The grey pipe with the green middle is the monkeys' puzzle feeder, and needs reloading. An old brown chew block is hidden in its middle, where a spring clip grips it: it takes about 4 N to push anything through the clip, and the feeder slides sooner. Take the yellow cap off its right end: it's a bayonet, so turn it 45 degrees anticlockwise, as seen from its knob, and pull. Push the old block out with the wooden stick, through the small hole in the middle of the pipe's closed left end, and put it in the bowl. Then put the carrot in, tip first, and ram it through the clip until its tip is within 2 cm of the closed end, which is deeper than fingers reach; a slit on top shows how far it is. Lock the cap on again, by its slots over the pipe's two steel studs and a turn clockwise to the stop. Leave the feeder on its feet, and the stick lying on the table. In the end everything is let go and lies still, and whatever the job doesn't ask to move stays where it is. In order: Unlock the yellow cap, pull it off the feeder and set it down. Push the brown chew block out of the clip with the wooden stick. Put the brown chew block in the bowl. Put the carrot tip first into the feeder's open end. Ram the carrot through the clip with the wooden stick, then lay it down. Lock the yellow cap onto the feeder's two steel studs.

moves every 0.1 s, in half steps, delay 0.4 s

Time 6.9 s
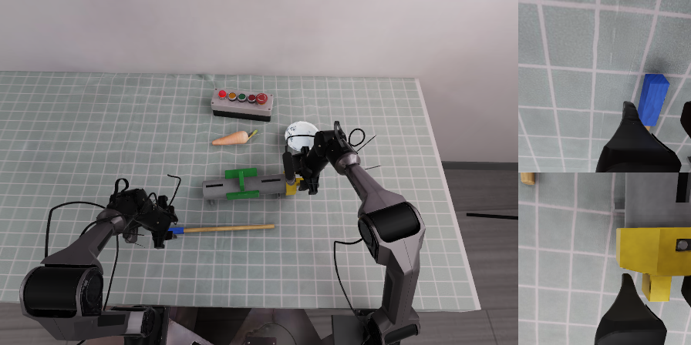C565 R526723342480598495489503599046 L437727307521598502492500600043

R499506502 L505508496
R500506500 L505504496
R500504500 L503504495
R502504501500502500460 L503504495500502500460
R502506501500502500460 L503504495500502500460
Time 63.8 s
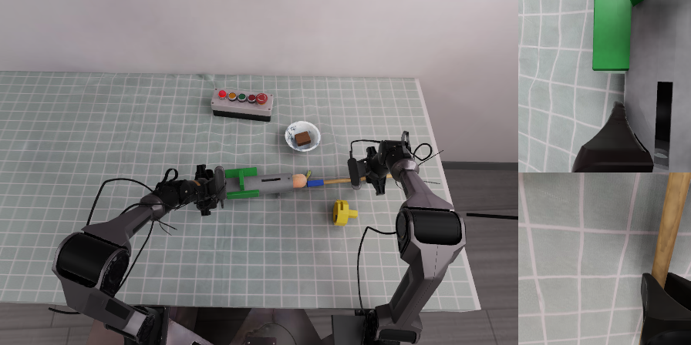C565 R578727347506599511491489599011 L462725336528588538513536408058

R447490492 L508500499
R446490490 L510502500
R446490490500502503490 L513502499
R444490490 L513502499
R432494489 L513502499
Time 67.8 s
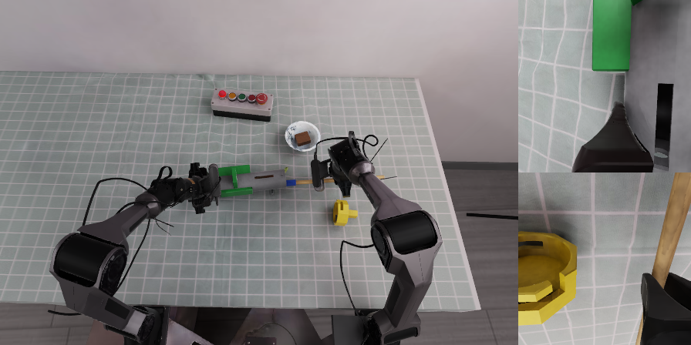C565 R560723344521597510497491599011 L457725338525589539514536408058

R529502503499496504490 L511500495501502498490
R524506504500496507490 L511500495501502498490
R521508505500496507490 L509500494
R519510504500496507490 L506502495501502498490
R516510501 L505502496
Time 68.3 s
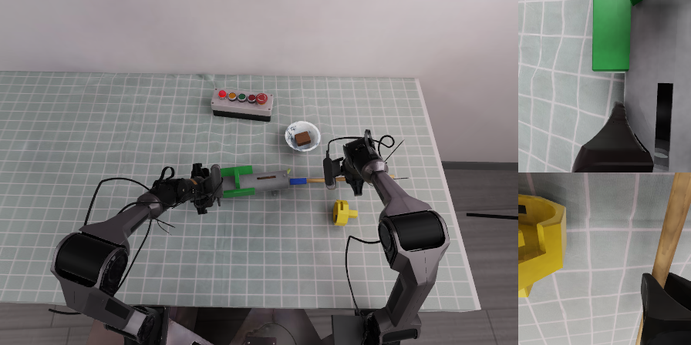C565 R569723346521597510497491600011 L459725337526589538514536408058

R516512501 L506502495501502498490
R516514501497498505490 L510502492500502497490
R515512503498498506490 L510502492
R510508502 L507502493
R505502503 L503502495
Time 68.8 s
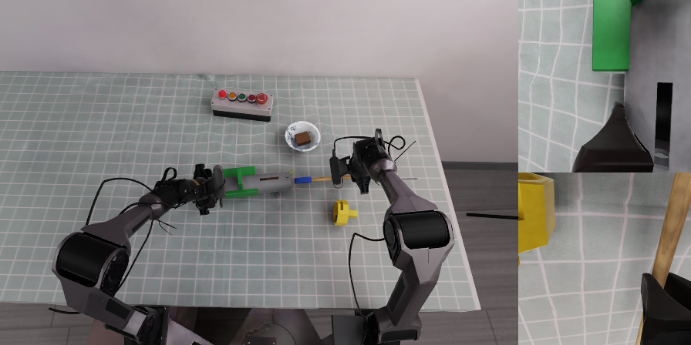C565 R572724347517598511494490599011 L461725337527588538513536408058

R503502502 L501502496
R504502501 L498502496
R504502501 L498502496
L498502496
L498502496
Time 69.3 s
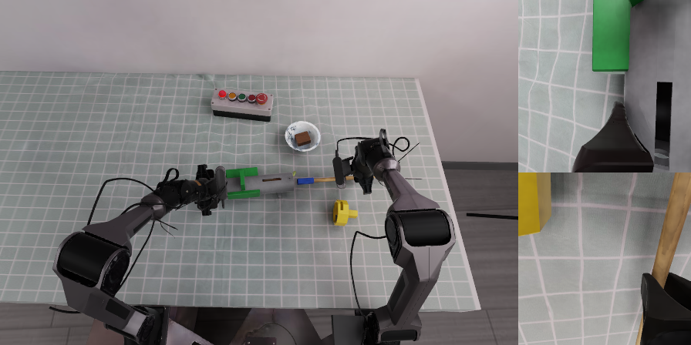C565 R573726347515598510493491599011 L463725336529588538512536407058

L498502496
L498502496
hold
hold
hold
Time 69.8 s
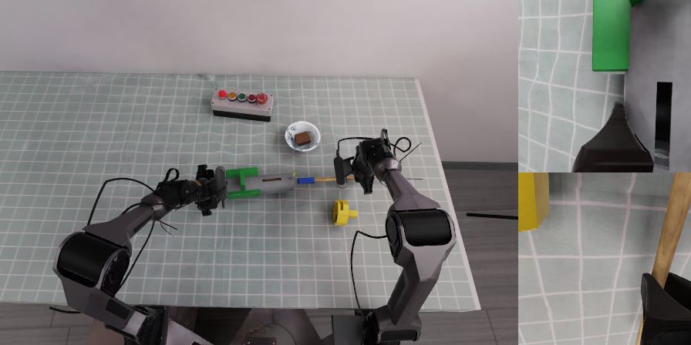C565 R573726348514598510493490599011 L463725336529588538512536408058

hold
R494488501
R492478501498498499490
R484472501
R477472501
R472478498
R472482498
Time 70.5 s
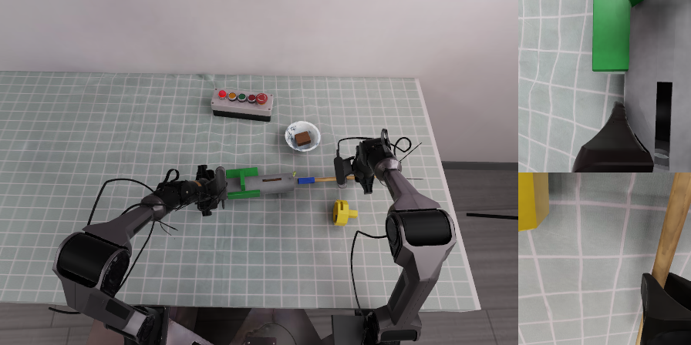C565 R573725348514598511494490599011 L463725336529588538512536408058

R472484498
R477484498
R484484499
R488484499
R493484500
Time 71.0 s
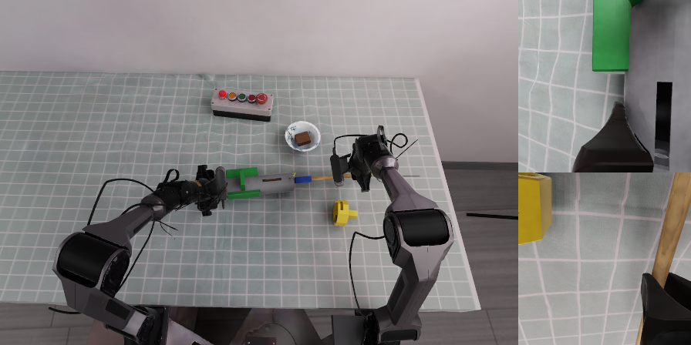C565 R570724348514599509492492599011 L463725336529588538512536408058

R493484500
R493484500
R493484500
R494486501
R497492500
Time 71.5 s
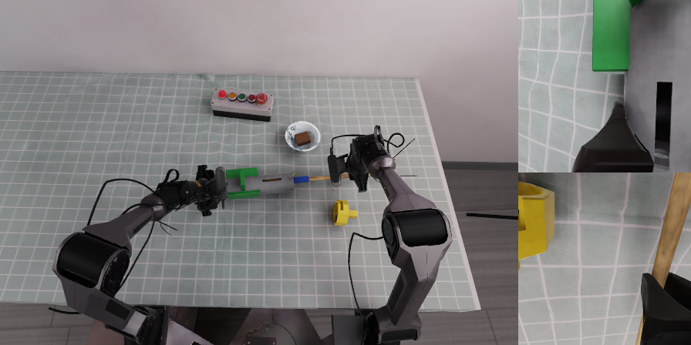C565 R569724348514599509492492599011 L463725336529588538512536408058

hold
hold
hold
hold
R496500499
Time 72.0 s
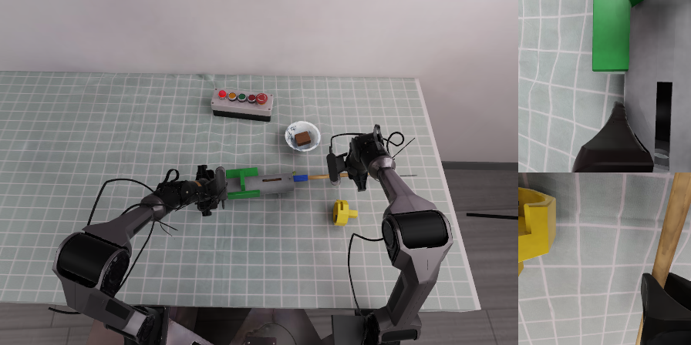C565 R568722348514599510493491599011 L463725336529588538512536408058

R490502498
R487502498
R486502495
R485502494
R487504494
R487506491
R489506488
R489506488
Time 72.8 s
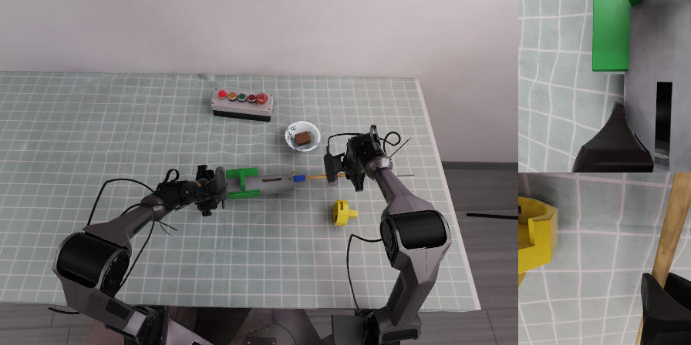C565 R565721348514598511492490599011 L463725336529588538512536408058

R488508486
R486508485
R485510487
R479510488
R475512487
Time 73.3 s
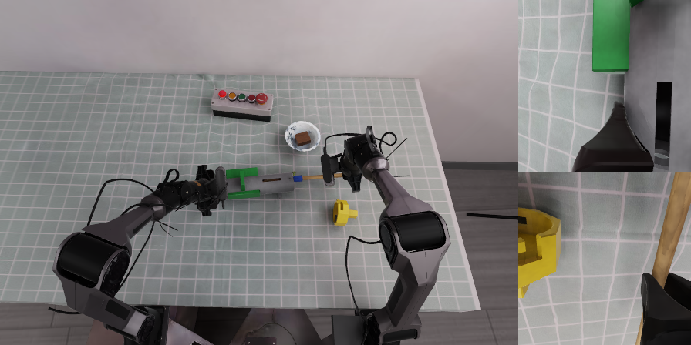C565 R564721347515598511493490599011 L463725336529588538512536408058

R472512488
R470514487
R466516486
R463516487497496505490
R465518488497496505490
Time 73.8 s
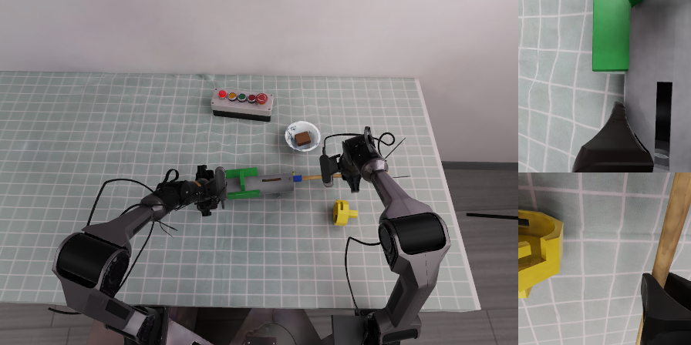C565 R563720347516598512493489599011 L462725336529588538513536408058

R466518489497496505490
R466518489497496505490
R466518489497494505490
R466518489497496505490
R466518489495496507490
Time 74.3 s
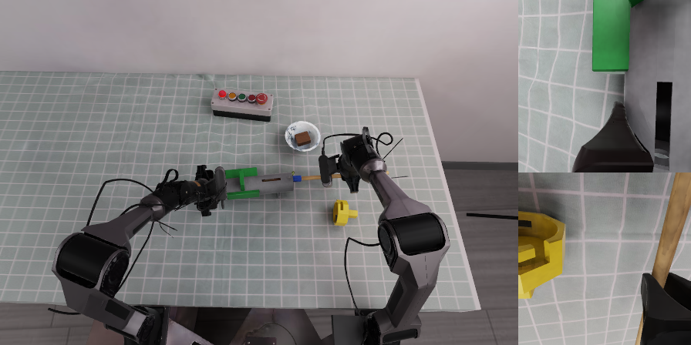C565 R563720346517598512494489599011 L462725336529588538513536408058

R466518489495494507490
R466518489497494505490
R480516491497496505490
R493516493497496505490
R512516496497494505490
R533514501496496502490
R548512504
R562510509498498499490
R546510508
R536512515
R528514522
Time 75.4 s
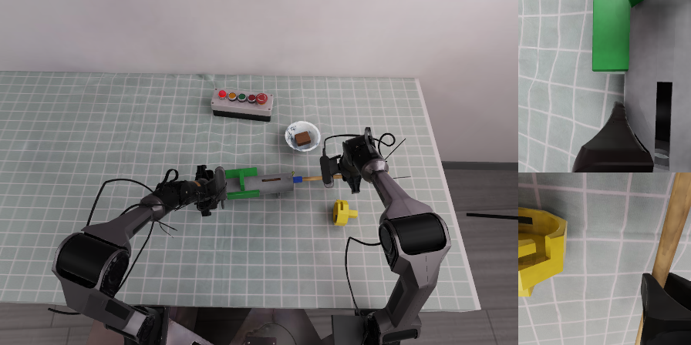C565 R566720346516598511492490599011 L462725336529588538513536408058

R524514522
R516516523
R506516523
R504518522
R503518519
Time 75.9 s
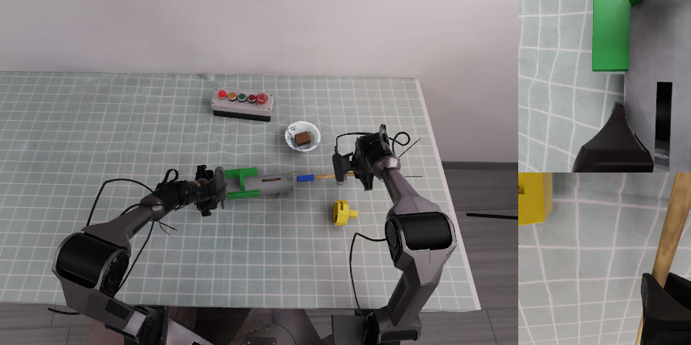C565 R573720349517598512491490599011 L462725336529588538513536408058

R504518512
R504516512
R504516512
R504516512
R504516505
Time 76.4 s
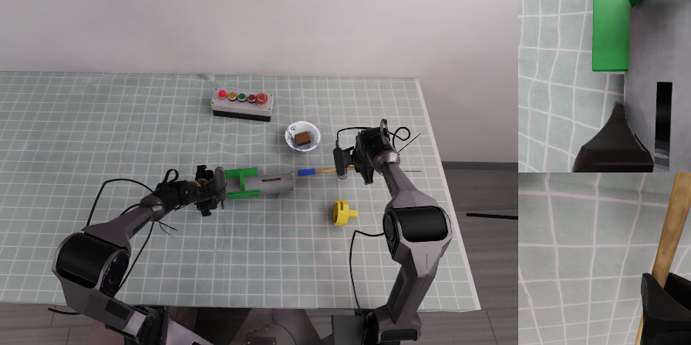C565 R573721354517598513491488599011 L462725336529588538513536408058

R504516501
R504514498
R506514499
R506514499
R504514498
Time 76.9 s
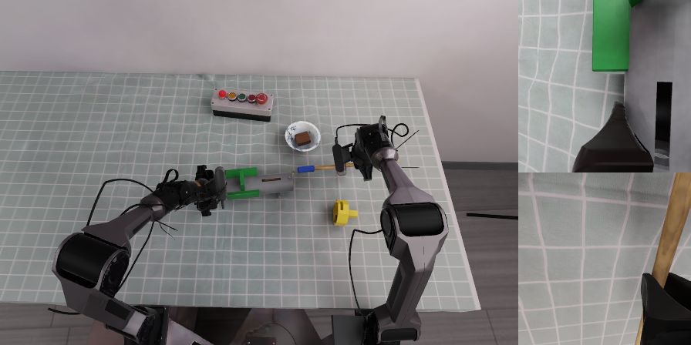C565 R573721357517598513491488599011 L462725336529588538513536408058

R504512498
R503508500
hold
hold
hold
hold
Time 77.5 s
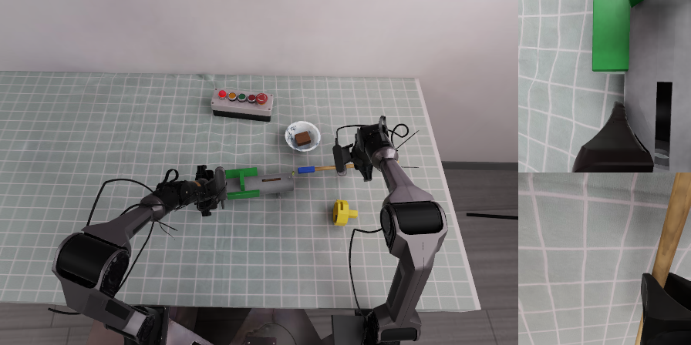C565 R574723356516598511491490599011 L462725336529588538513536408058

R492498497
R485496494
R480498491
R474500485
R473500479
R476500478
R479498478
R478498480
R480498486
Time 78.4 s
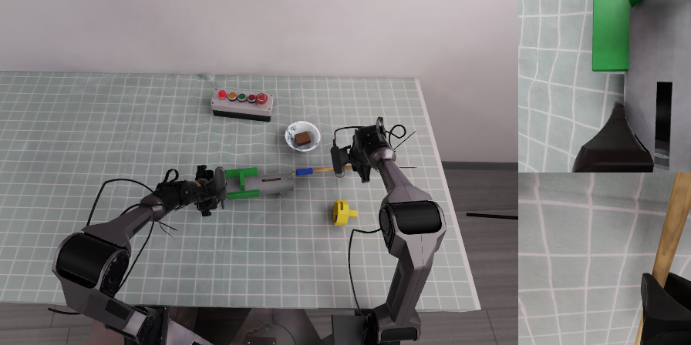C565 R571724354516598510491492599011 L462725336529588538513536408058

R478496490
R475496490
R477494491
R476494493
R474492492
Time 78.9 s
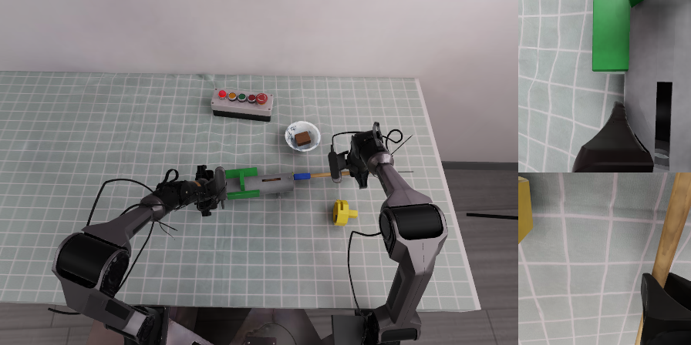C565 R570725350516598508492493599011 L462725336529588538513536408058

R474492492506500502490
R478492497506500502490
R482492502507500500490
R485492504507500500490
R485492504506500502490
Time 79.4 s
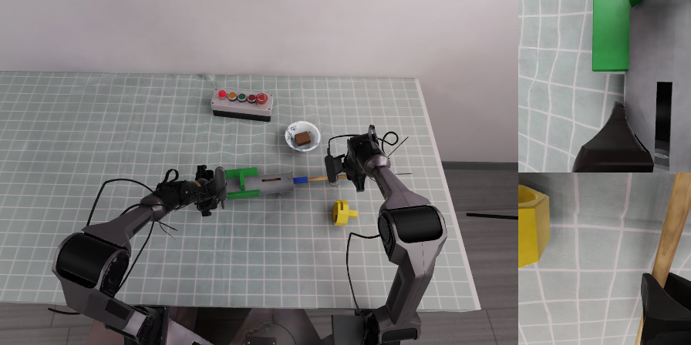C565 R568725348517598508491494599011 L462725336529588538513536408058

R485492504506502502490
R485492504506502502490
R488492504506502502490
R488494504
R489496505
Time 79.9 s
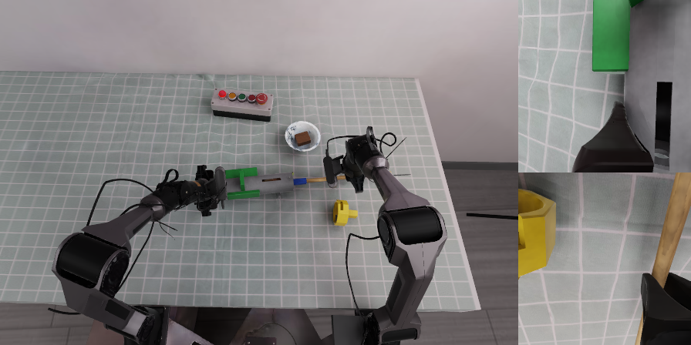C565 R567725348517598508491493599011 L462725336529588538513536408058

R492498504
R495498504
R495498504
R495498504
R496498502
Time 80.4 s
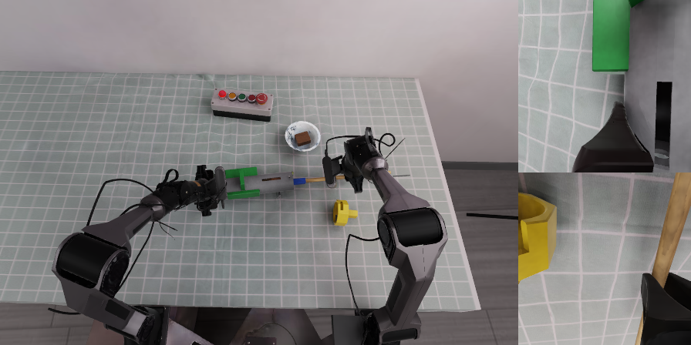C565 R567724348518598510491492599011 L462725336529588538514536408058

R496500502
R496500502
R496498502
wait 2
R506496502500498500490
R514490500501496498490
R514486500
R513484499
R514484498
R514484498
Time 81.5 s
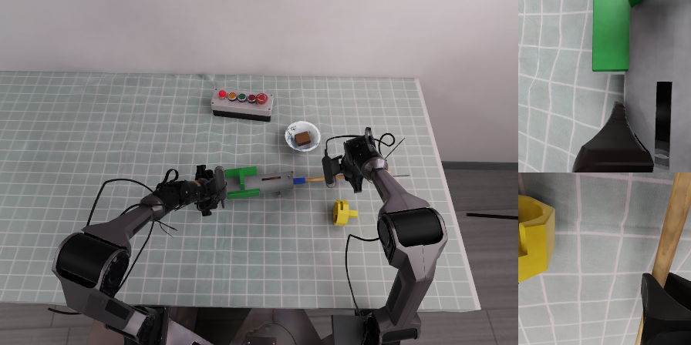C565 R566724348517598511491491599011 L462725336529588538514536408058

R507486497
R501488498
R497492498
R493492500
R493500507
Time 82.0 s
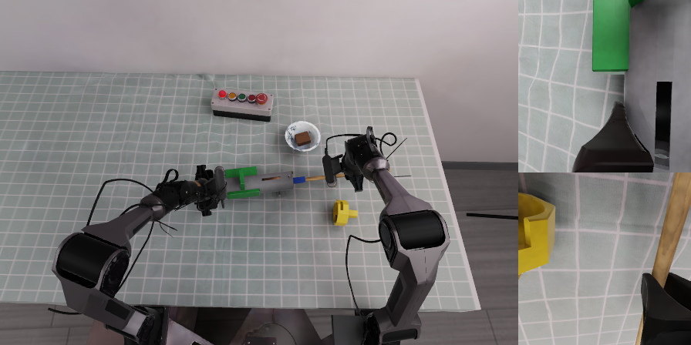C565 R566722348517598512490490599011 L462725336529588538514536408058

R493506514
R493512514
R494518513
R496522509 L504500498
R496524509 L504500498
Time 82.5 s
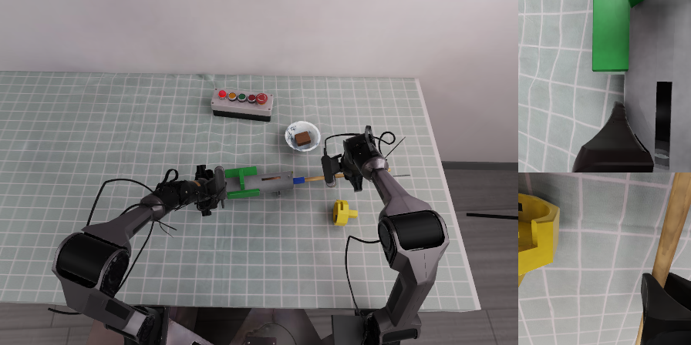C565 R565721348518598511489491599011 L462725336529588539514536408058

R485520507 L504500498
R475516504 L504500498
R476514503
R473512501500506503490 L504500498
R471510499500506503490 L504500498
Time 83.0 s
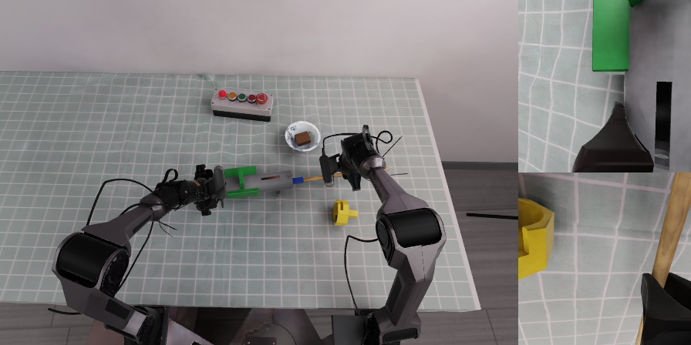C565 R564723349518598511488491599011 L462725336528588539515536408058

R470510498499506504490 L505500496
R467508499499506504490 L506500495
R467508499501506506490 L506500495
R463506501502506504490 L506500495
R463506501502504504490 L507500493
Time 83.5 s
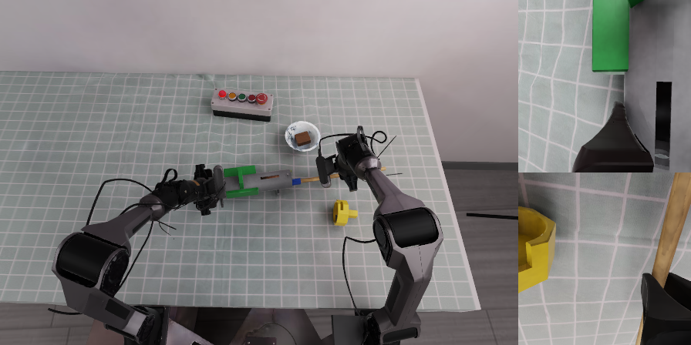C565 R562723348520597511487492599011 L461725337528588539515536408058

R464506502501504506490 L509500494
R466508503501502506490 L510500492
R467508502501502508490 L510498492
R466508503501502508490 L510500492
R466508503501502508490 L512500494
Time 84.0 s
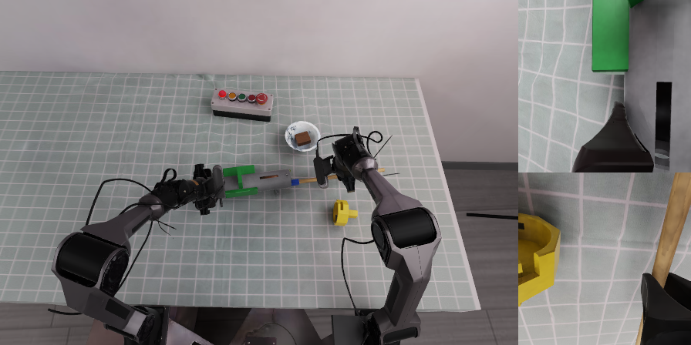C565 R561723348521597510488492599011 L461725337528588539515537408058

R467508502500502507490 L512500494
R466508503500502507490 L510500492
R466508503501502508490 L510500492
R479508502503502507490 L512498494
R491508506503502507490 L512500494
R510508507501502506490 L510500492
R529510508501500506490 L510500492
R548508509 L512500494
R562506509 L510500492
R570500522500496500490 L507500493
R574498530500492497490 L503500495
R561496542498482496490
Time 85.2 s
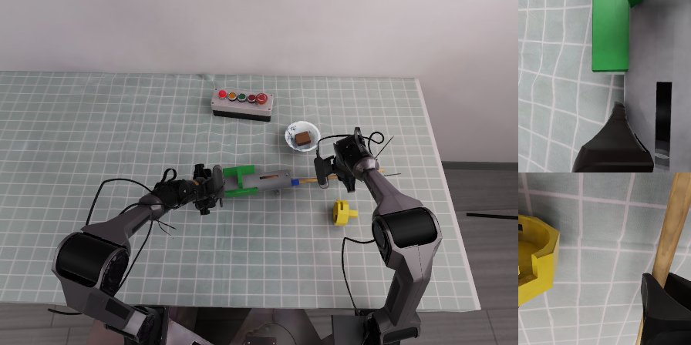C565 R562724348518598511487491599011 L461725337528588539514537408058

R546500546496480495490
R537508528491480492490 L496500499
R534508521491486492490 L494500501
R532506517491490492490 L496500499
R532506517492490494490 L496500499
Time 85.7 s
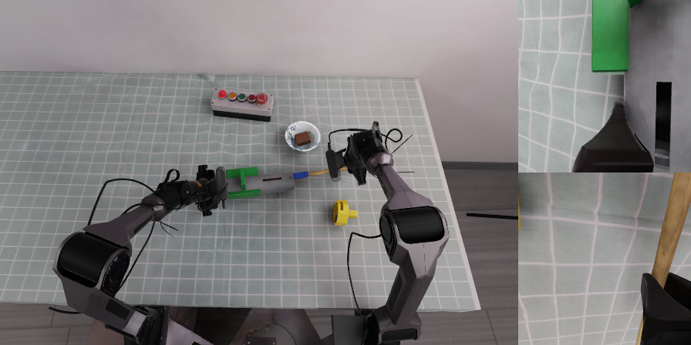C565 R568722357514598517481486597011 L463725336529588539512537408058

R528508512492490494490 L496500499
R528514502489488492490 L496500499
R533520491485490490490 L497500500
R533520491485490490490
R532520493485488490490
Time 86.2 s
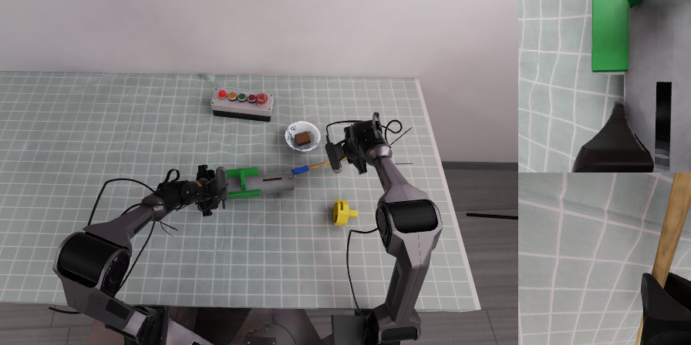C565 R567720364512597521475483595011 L463725336529588538512536408058

R531520495484486489490
R531520490484488489490
R533522484482490490490
R533522481484490491490
R534522480485492490490
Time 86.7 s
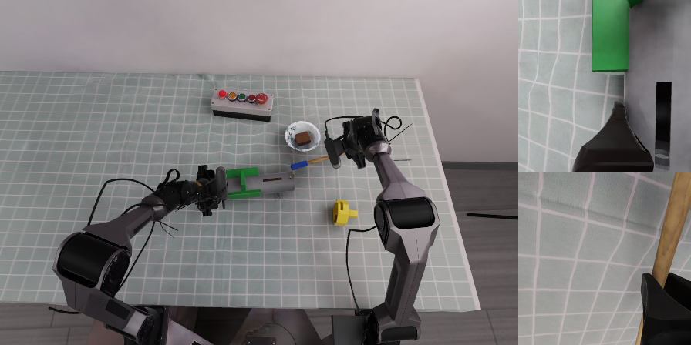C565 R566720368511597522472482594011 L463725336529588538512536408058

R535522478485492490490
R538522477484494489490
R534520480487494491490
R526512487490496493490
R516504494
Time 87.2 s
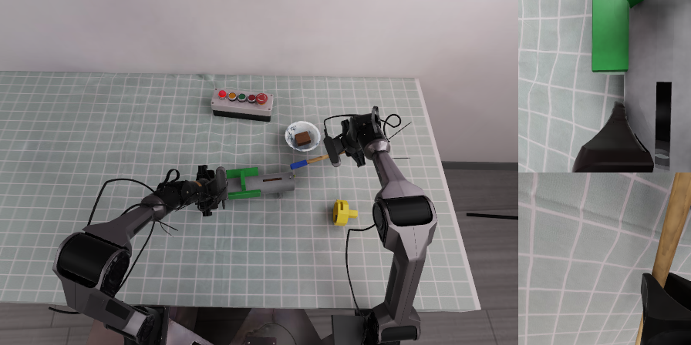C565 R565720368511597521470483594011 L463725336529588538512536408058

R505502496
hold
hold
hold
R491500499
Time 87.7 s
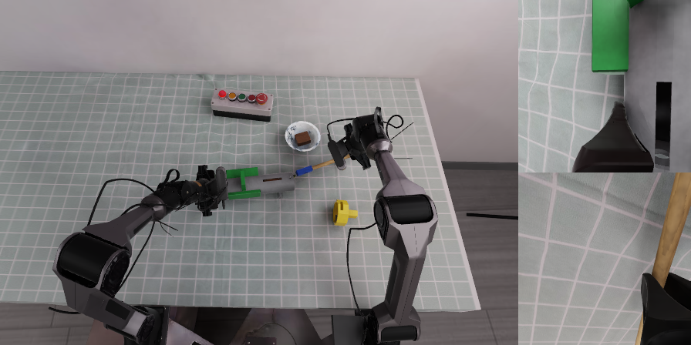C565 R570722365514598515467490594011 L463725336529588538512536408058

R481500496501502498490
R484508491
R488518486501506498490
R493522483502506501490
R496518488504508501490
R497502481506510502490
R497488473506516502490
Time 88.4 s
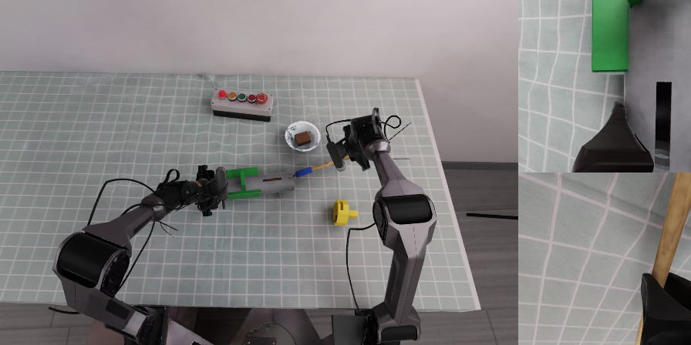C565 R569725363515598513468492594011 L463725336529588538512536408058

R497480466505518503490
R496476463505518503490
R486478468506516502490
R474482475506514502490
R463486479506514502490
